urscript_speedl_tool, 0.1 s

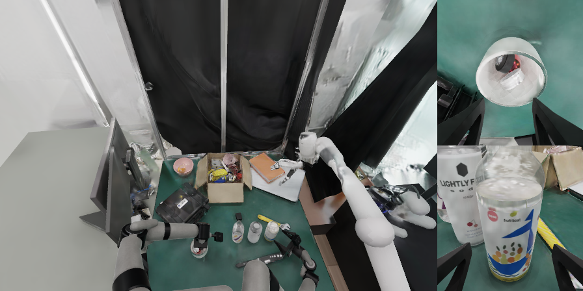R 313 1193 433, -70 14 70, 70 0 71, 76. L -122 1139 389, -13 99 1, -1 1 -100, 46. Camera 1280, -2 72 69, 100 2 0

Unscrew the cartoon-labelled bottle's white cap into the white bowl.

speedl(in_tool([0.022, 0.003, -0.110, -0.01, 0.00, -0.03]), a=5) # right
rq_move(36) # right
speedl(in_tool([-0.001, 0.010, -0.119, 0.00, 0.00, 0.00]), a=5) # left
rq_move(125) # left
